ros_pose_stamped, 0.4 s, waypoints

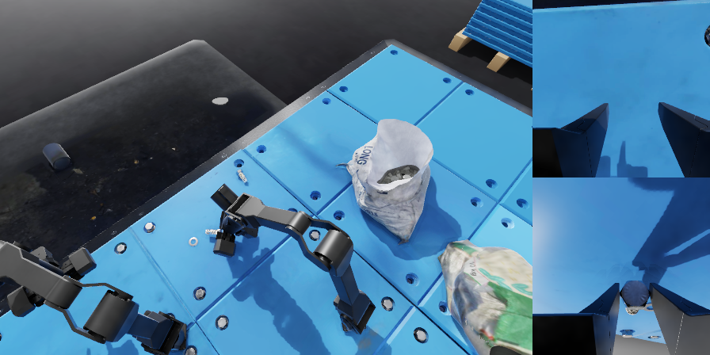R 292 113 28, 13 48 -87, -97 23 -2, 23. L 137 508 126, 5 10 -99, 59 -81 -6, 44. Camera -101 -13 944, 54 -4 -84, -10 -99 -2
right_pose: {position: {x: 0.2916, y: 0.1129, z: 0.0284}, orientation: {x: -0.601, y: 0.757, z: 0.152, w: 0.208}}
right_gripper: {position: 0.0226}
left_pose: {position: {x: 0.1367, y: 0.5080, z: 0.1262}, orientation: {x: -0.949, y: -0.309, z: -0.038, w: 0.042}}
left_gripper: {position: 0.0438}

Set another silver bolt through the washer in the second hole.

right_pose: {position: {x: 0.3003, y: 0.0652, z: 0.0947}, orientation: {x: -0.741, y: 0.615, z: 0.031, w: 0.267}}
right_gripper: {position: 0.0000}
left_pose: {position: {x: 0.1366, y: 0.5079, z: 0.1260}, orientation: {x: -0.949, y: -0.310, z: -0.037, w: 0.042}}
left_gripper: {position: 0.0437}
